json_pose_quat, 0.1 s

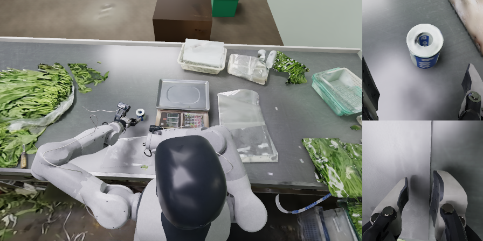R 362 172 14, 28 17 -94, -2 -98 -18, 24. L 542 309 95, 81 -36 -47, -40 -92 0, 99. Camera -85 6 1100, 51 1 -86, 2 -100 0
{"right": {"position": [0.362, 0.172, 0.014], "rotation": [0.088, -0.986, 0.025, -0.141], "gripper": 0.024}, "left": {"position": [0.542, 0.309, 0.095], "rotation": [0.108, 0.839, -0.175, 0.504], "gripper": 0.099}}

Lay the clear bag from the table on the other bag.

{"right": {"rotation": [0.088, -0.986, 0.025, -0.140]}, "left": {"gripper": 0.100}}
